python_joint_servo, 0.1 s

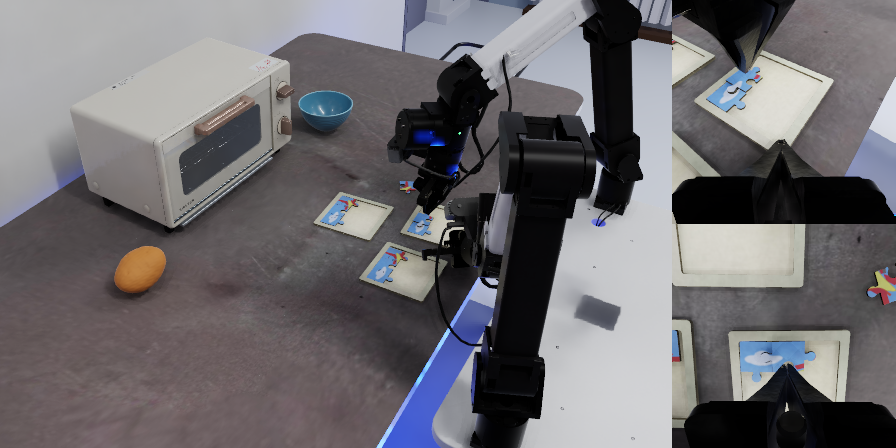R joints 45 104 70 -47 7 40, 269 -68 32, 16 1 -99, 7 -100 0, 0. L joints -66 98 24 39 -11 -8, 185 -23 14, 51 -65 -57, -78 -62 0, 0. Camera -95 876 758, 40 -69 -61, -86 -51 0
right.servo_j([0.782, 1.823, 1.224, -0.813, 0.125, 0.696])
right.gripper.move(0.000)
left.servo_j([-1.144, 1.714, 0.416, 0.685, -0.198, -0.145])
left.gripper.move(0.000)

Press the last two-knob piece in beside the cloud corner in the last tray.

right.servo_j([0.736, 1.918, 1.344, -0.943, 0.044, 0.650])
left.servo_j([-1.143, 1.711, 0.419, 0.685, -0.199, -0.144])
